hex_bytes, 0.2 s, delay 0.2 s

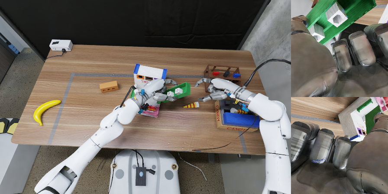R 266 658 364, -57 82 -3, 1 -3 -100, 66, tips -71 -128 231, -69 -206 231, -28 -145 132, -7 -147 129, 13 -153 122. L 149 667 372, 79 61 -5, 11 -7 99, 52, tips -72 138 220, -74 203 220, -33 152 123, -12 153 120, 8 159 113. Camera 848, 0 89 46, 100 0 0

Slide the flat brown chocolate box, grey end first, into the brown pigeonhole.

A3380672F7C5A4283D47B80080080080080080080080080080080080080080080098D833817867A598219BA800800800800800800800800800800800800800800800
